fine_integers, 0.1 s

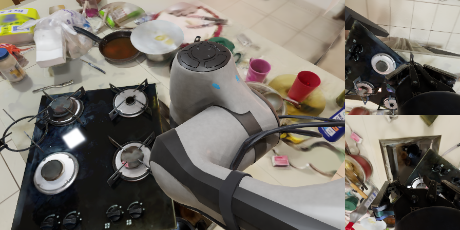R 378 -26 210, 2 1 -100, -67 74 0, 79. L 418 533 157, -2 -2 -100, 62 79 -3, 4. Camera 148 2 748, 55 2 -84, 4 -100 0
37805,-2589,20958,-11227,29154,28,7925,41845,53287,15657,-10264,-29608,421,385

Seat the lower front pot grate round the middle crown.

37979,-6021,22872,-10989,29144,180,7890,38032,49565,16430,-9907,-29810,-35,0
